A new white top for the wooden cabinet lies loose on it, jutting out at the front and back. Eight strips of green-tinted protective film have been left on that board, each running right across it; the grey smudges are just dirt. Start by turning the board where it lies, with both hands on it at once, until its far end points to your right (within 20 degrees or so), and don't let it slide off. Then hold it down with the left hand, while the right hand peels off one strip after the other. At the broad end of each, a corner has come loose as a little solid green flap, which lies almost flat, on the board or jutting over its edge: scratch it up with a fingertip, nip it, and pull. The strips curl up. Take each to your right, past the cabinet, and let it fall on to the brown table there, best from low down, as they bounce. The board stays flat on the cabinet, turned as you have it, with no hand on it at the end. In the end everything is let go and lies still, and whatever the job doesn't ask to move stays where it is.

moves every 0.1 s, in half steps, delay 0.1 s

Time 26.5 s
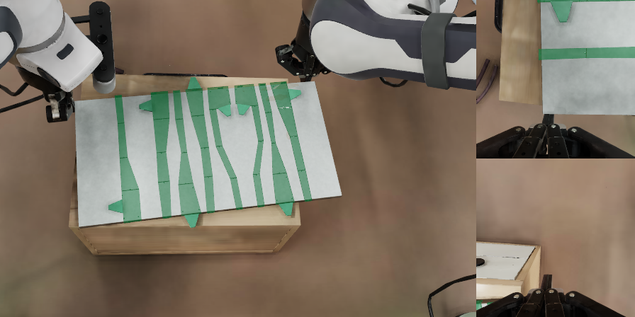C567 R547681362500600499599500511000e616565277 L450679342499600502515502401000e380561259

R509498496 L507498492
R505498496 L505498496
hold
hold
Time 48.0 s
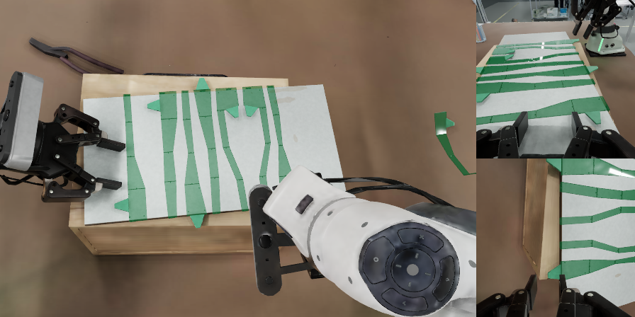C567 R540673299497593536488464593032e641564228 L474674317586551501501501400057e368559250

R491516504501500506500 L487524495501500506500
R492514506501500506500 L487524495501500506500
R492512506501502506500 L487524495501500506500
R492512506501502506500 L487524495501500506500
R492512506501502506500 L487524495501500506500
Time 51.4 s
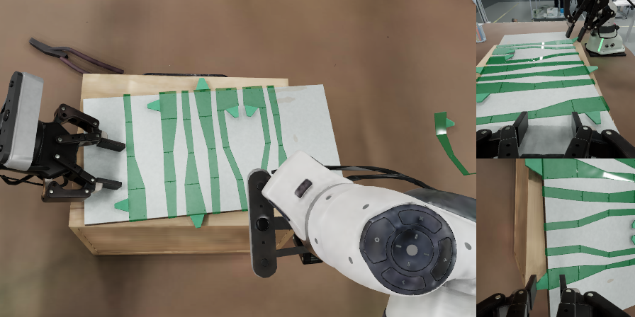C567 R537673304493593537491463592032e638563229 L474674317586551501501501400057e368559250

R503492505 L487524495501500506500
R504494503 L487524495501500506500
L487524495501500506500
R500500496 L487524495501500506500
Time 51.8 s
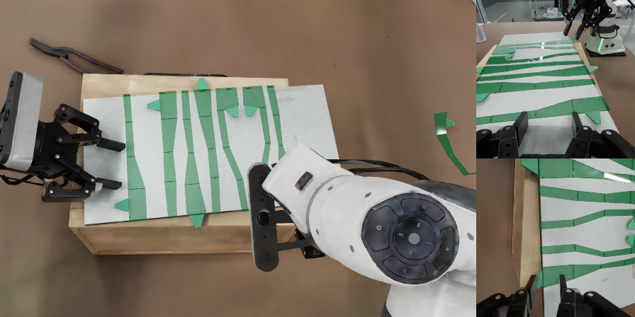C567 R538671305494593537489463592032e638563230 L474674317586551501501501400057e368559250

R499502494 L487524495501500506500
R499502494 L487524495501500506500
R499502494 L487524495501500506500
R497502495 L487524495501500506500
R498502496 L487524495501500506500
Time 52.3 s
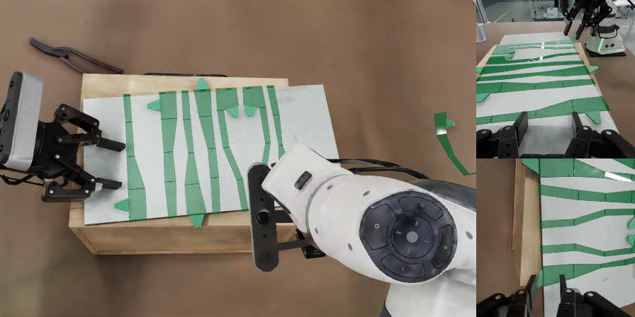C567 R538672305494593536489463592032e638563230 L474674317586551501501501400057e368559250

L487524495501500506500
L487524495501500506500
L487524495501500506500
L487524495501500506500
R500506496 L487524495501500506500
R502512490 L487524495501500506500
R502512490 L487524495501500506500
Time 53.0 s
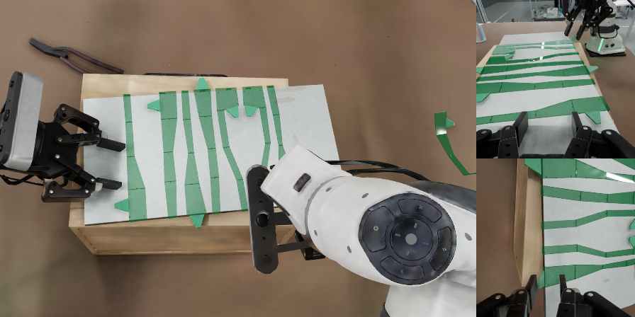C567 R538672304494593536488464592032e638563230 L474674317586551501501501400057e368559250

R503510492 L487524495501500506500
R504508494 L487524495501500506500
R503506496 L487524495501500506500
R504504498 L487524495501500506500
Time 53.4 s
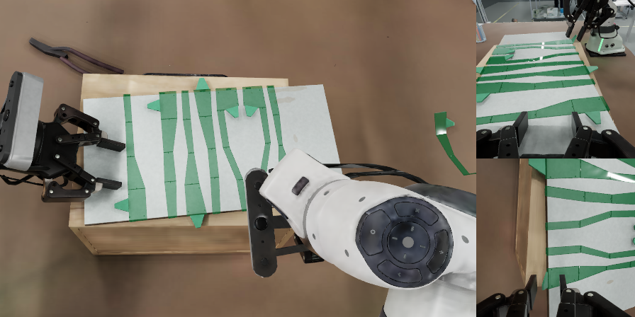C567 R538673303495593535489464593032e638563230 L474674317586551501501501400057e368559250

L487524495501500506500
R500500500503500501469 L487524495501500506500
R498500501503500501469 L487524495501500506500
R498498501503500501471 L487524495501500506500
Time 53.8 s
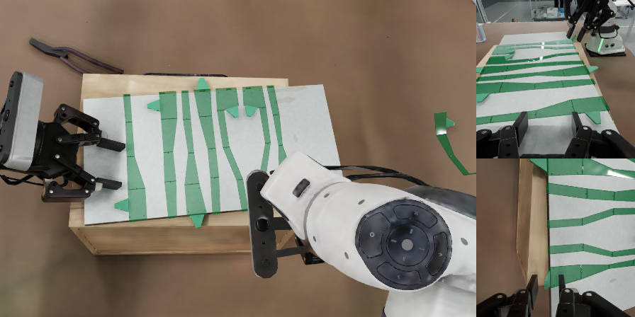C567 R538673303495593536489464593020e638563230 L474674317586551501501501400057e368559250

R499498503501500502481 L487524495501500506500
R500498504501500502490 L487524495501500506500
R502498504 L487524495501500506500
R502498504 L487524495501500506500
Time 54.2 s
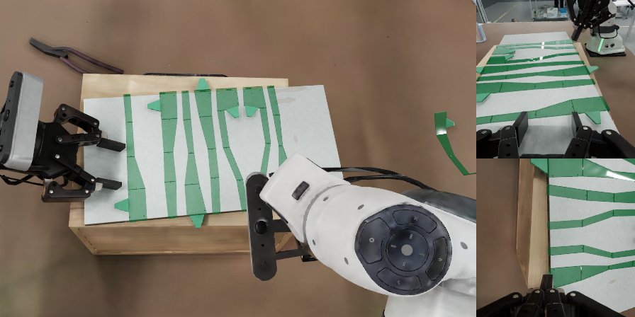C567 R538673303495593536489463592002e638563230 L474674317586550501501500400057e368559250

R502498504 L487524495501500506500
L487524495501500506500
L487524495501500506500
L487524495501500506500
L487524495501500506500
R502488504 L487524495501500506500
R501478502 L487524495501500506500
R501462502497500499498 L487524495501500506500
R501444502 L487524495502500508500
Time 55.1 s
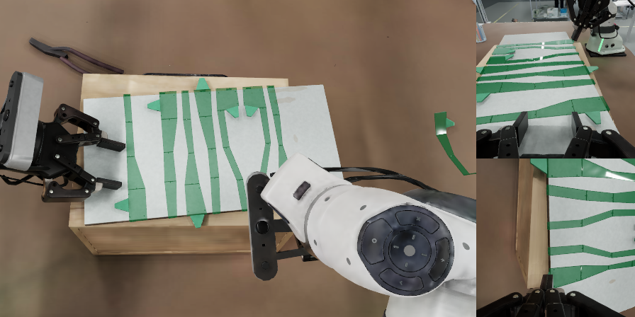C567 R538673303494593536489463592002e639563229 L474674317586550501501500400057e368559250

R503414501495500498498 L487524495502500508500
R506394495489498496498 L487524495502500508500
R517368490487498495498 L487524495502500508500
R527348487482496495498 L487524495502500508500
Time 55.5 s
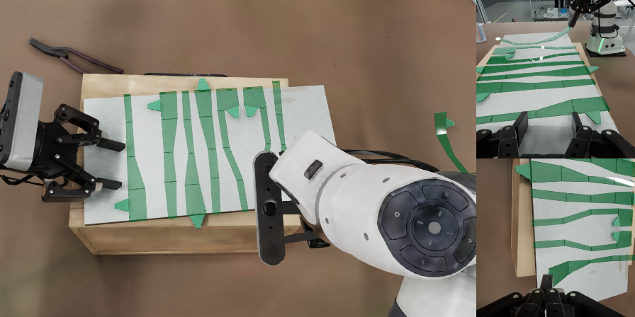C567 R539660306494593536491464593002e644565226 L474674317586550501501500400057e368559250

R558366519480496496498 L487524495502500508500
R584392552480496494498 L487524495502500508500
R609440586478496495498 L487524495502500508500
R620476605478496495498 L487524495502500508500
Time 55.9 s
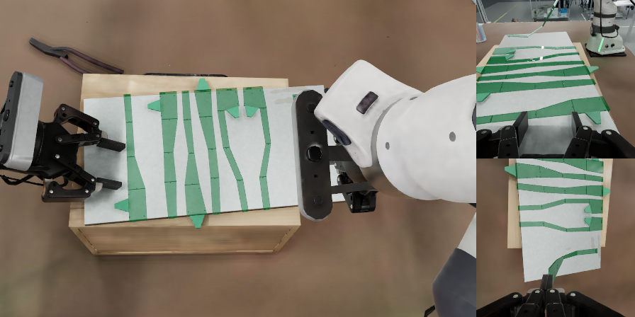C567 R550641314494595531491469595002e650567224 L474674317586550501501500400057e368559250

R624508619477496493498 L487524495502500508500
R626526624479496492498 L487524495502500508500
R622552624481496491498 L487524495502500508500
R617572622481496491498 L487524495502500508500
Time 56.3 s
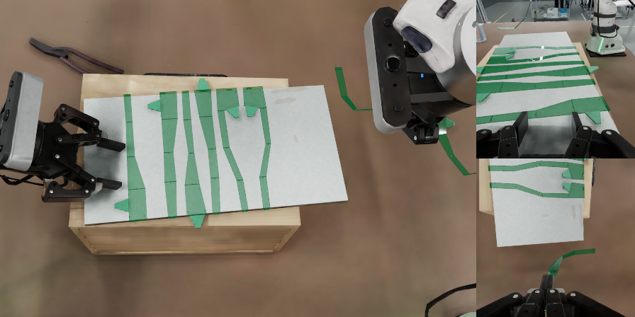C567 R570641333494597522491477597002e651566227 L474674317586550501501500400057e368559250

R603598617481494491498 L487524495502500508500
R593616615483494492498 L487524495502500508500
R585636611483494492498 L487524495502500508500
R578650605483494492498 L487524495502500508500
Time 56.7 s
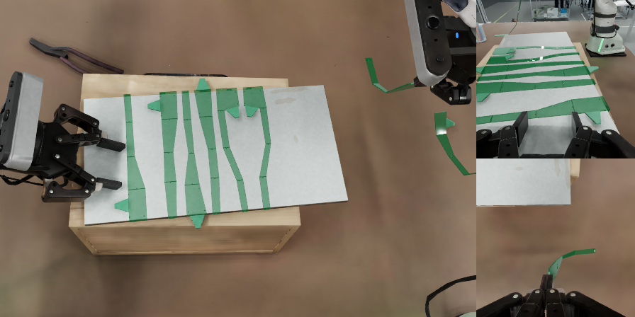C567 R587655349495599515491485598002e646563237 L474674317586550501501500400057e368559250

R576658601483494492498 L487524495502500508500
R576662601483496492498 L487524495502500508500
R574662602481496493498 L487524495502500508500
R571660604481496493498 L487524495502500508500
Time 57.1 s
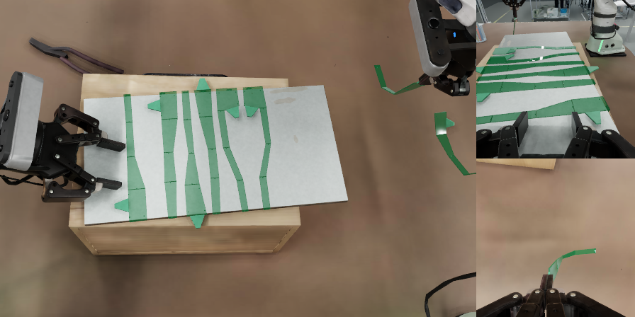C567 R600677362497600508490491599002e637560254 L474674317586550501501500400057e368559250

R563644601482496495498 L487524495502500508500
R556632595484496494498 L487524495502500508500
R538602577489496494498 L487524495502500508500
R523578560491496495498 L487524495502500508500
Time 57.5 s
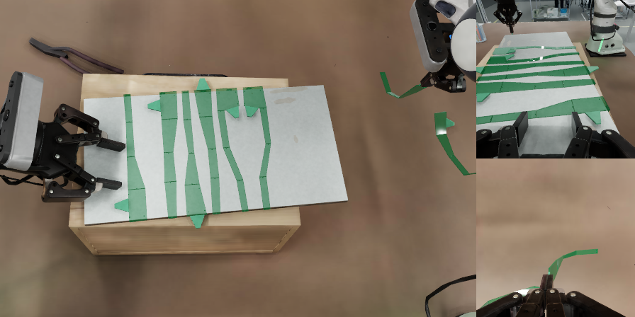C567 R611695374498600502490498599002e629562273 L474674317586550501501500400057e368559250

R508548540494496496498 L487524495502500508500
R497526526495496498498 L487524495502500508500
R492514517 L487524495502500508500
R493510512 L487524495502500508500
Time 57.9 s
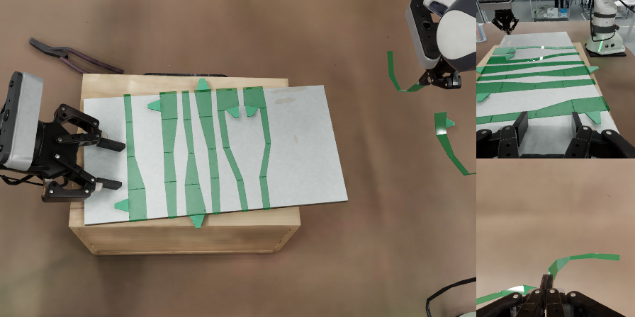C567 R612700378499600500489500599002e625565280 L474674317586550501501500400057e368559250

R493510508 L487524495502500508500
R494512505 L487524495502500508500
R494512505 L487524495502500508500
R495510503 L487524495502500508500
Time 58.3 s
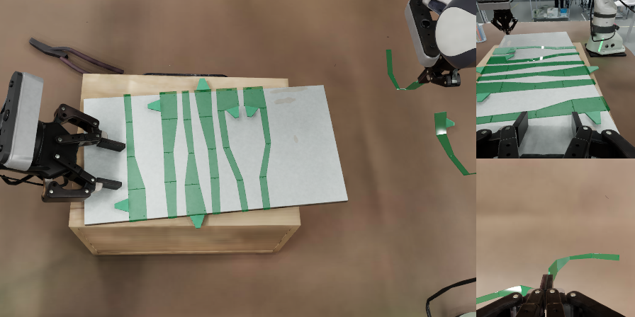C567 R612700379499600500488500599002e624565282 L474674317586550501501500400057e368559250

R496506500 L487524495502500508500
R496500497 L487524495502500508500
R498496496 L487524495502500508500
R500494496 L487524495502500508500
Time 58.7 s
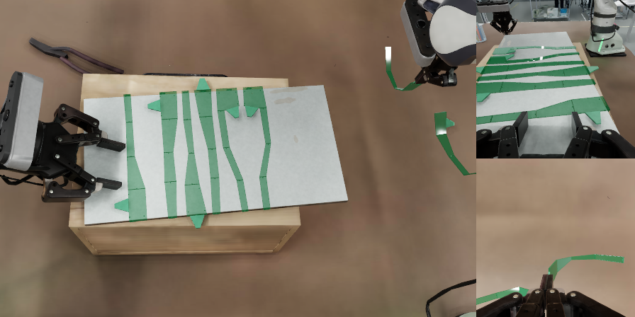C567 R611702379500600499488501599002e623566283 L474674317586550501501500400057e368559250

R500496496 L487524495502500508500
R500496496 L487524495502500508500
R500498496 L487524495502500508500
R500498496 L487524495502500508500
R500498496 L487524495502500508500
R500498496 L487524495502500508500
R498498496 L487524495502500508500
R498496496501500502529 L487524495502500508500
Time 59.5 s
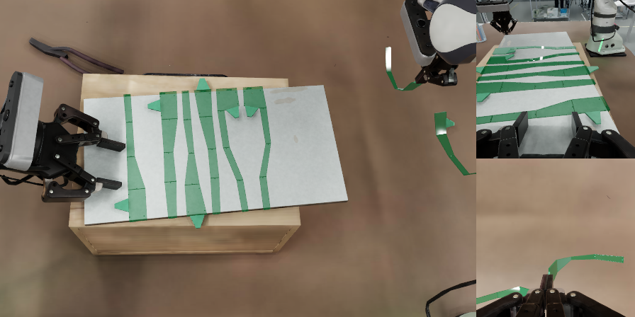C567 R612702379500600498488502599002e623566283 L474674317586550501501500400057e368559250

R498494496501500502529 L487524495502500508500
R492484493503502501527 L487524495502500508500
R486478489503502501518 L487524495502500508500
R466452478504504500509 L487524495502500508500
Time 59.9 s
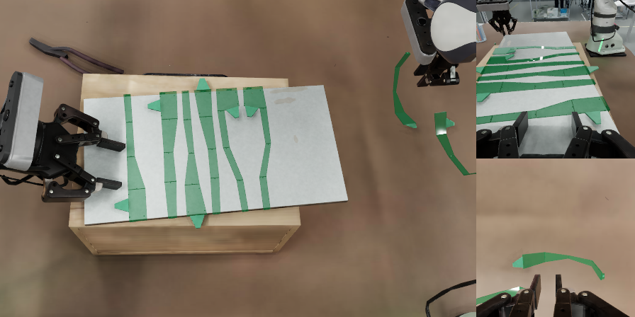C567 R611700379499600499488501599031e624565281 L474674317586550501501500400057e368559250

R447428472506508499500 L487524495502500508500
R424394460510510498500 L487524495502500508500
R409370452512512497500 L487524495502500508500
R396360443514514498500 L487524495502500508500
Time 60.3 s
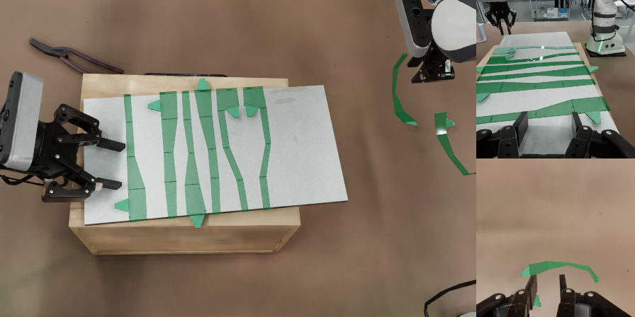C567 R600688376498600502492498600032e627563273 L474674317586550501501500400057e368559250

R392358438516514497500 L487524495502500508500
R381378434516516497500 L487524495502500508500
R374398433515516495500 L487524495502500508500
R362432432515516495500 L487524495502500508500
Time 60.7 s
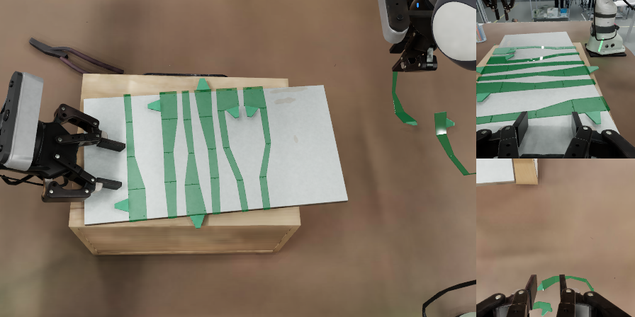C567 R580667366497600508498491600032e632560260 L474674317586550501501500400057e368559250

R353458436515516493500 L487524495502500508500
R346482439516516492500 L487524495502500508500
R341494444516516492500 L487524495502500508500
R337502448517518494500 L487524495502500508500
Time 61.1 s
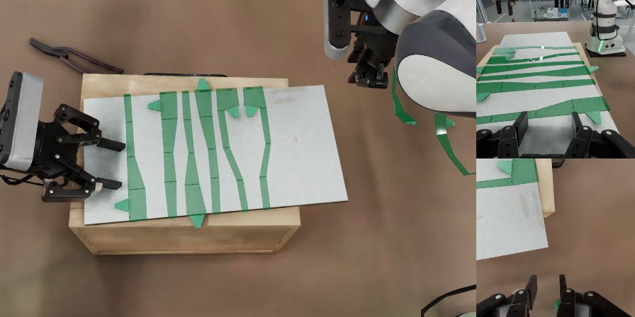C567 R557661353498599515504485599032e630560255 L474674317586550501501500400057e368559250

R332506452515518495500 L487524495502500508500
R341512462515516495500 L487524495502500508500
R349514469514514496500 L487524495502500508500
R385530485511512495500 L487524495502500508500
